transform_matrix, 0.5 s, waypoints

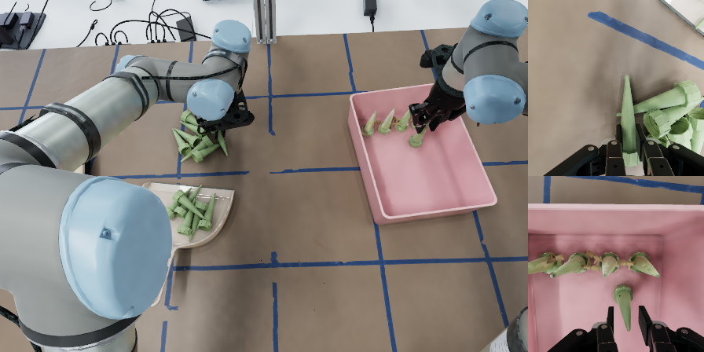R 619 -382 83, -1 1 -100, 10 -99 -1, 31. L 663 133 22, -9 24 -97, -34 91 25, 18. Camera 177 -14 797, 42 3 -91, -2 -100 -5
right matrix: 0.994 0.105 -0.007 0.619 0.105 -0.994 0.007 -0.382 -0.006 -0.008 -1.000 0.083; gripper: 0.031
left matrix: -0.938 -0.336 -0.088 0.663 -0.348 0.907 0.239 0.133 -0.001 0.255 -0.967 0.022; gripper: 0.018

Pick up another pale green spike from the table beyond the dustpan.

right matrix: 0.995 0.103 -0.013 0.619 0.103 -0.995 0.009 -0.382 -0.012 -0.010 -1.000 0.123; gripper: 0.032
left matrix: -0.938 -0.336 -0.090 0.663 -0.347 0.906 0.240 0.128 0.001 0.256 -0.967 0.057; gripper: 0.000
